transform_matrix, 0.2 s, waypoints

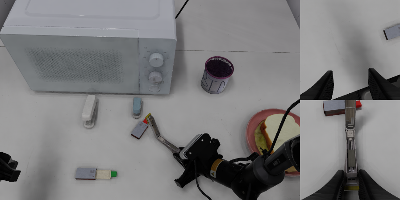R 293 -93 11, 54 56 -63, 72 -69 0, 18. L 200 306 176, 32 -10 -94, -32 -95 -1, 43. Camera 5 6 708, 56 -1 -83, 1 -100 2
right matrix: 0.432 0.724 0.538 0.293 0.454 -0.690 0.564 -0.093 0.779 0.001 -0.627 0.011; gripper: 0.018
left matrix: 0.891 -0.318 0.325 0.200 -0.302 -0.948 -0.101 0.306 0.340 -0.008 -0.940 0.176; gripper: 0.043

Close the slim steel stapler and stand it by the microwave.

right matrix: 0.437 0.725 0.533 0.292 0.460 -0.689 0.560 -0.093 0.773 0.001 -0.634 0.015; gripper: 0.005
left matrix: 0.882 -0.348 0.318 0.205 -0.321 -0.937 -0.134 0.298 0.345 0.016 -0.938 0.174; gripper: 0.000
